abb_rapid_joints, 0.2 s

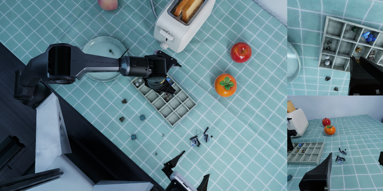R joints 3 1 2 -8 23 11, 172 -299 125, 93 0 -37, -4 -100 -8, 100. L joints -46 124 -100 -1 68 -56, 303 -29 53, 1 -2 -100, 14 -99 2, 13. Camera 113 -146 1030, 14 13 -98, 66 -75 -1
T_ROB_R: MoveAbsJ [3.0,0.5,1.5,-8.3,23.5,11.4], vmax, fine, tool0;
T_ROB_R: g_MoveTo 99.8;
T_ROB_L: MoveAbsJ [-45.8,124.1,-99.9,-1.3,67.9,-56.2], vmax, fine, tool0;
T_ROB_L: g_MoveTo 12.9;

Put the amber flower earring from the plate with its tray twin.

T_ROB_L: MoveAbsJ [-47.5,127.6,-105.8,-1.0,69.4,-58.4], vmax, fine, tool0;
T_ROB_L: g_MoveTo 0.0;
